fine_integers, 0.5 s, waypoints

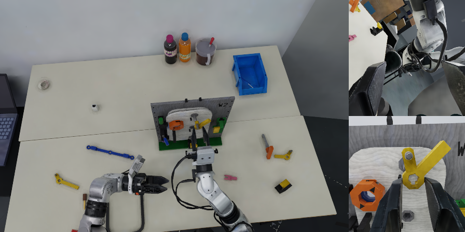R 395 -63 260, 98 3 18, 4 -100 -1, 23. L 252 58 179, -14 -99 2, -54 9 84, 61. Camera 79 22 1017, 44 -2 -90, -8 -100 -2
39495,-6336,25956,-19856,-271,-23925,2261,25157,5750,17878,14588,-5450,3489,6109

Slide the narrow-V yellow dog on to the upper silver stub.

39522,-5537,26630,-19399,212,-24255,1017,25148,5736,17883,14589,-5462,3485,6208
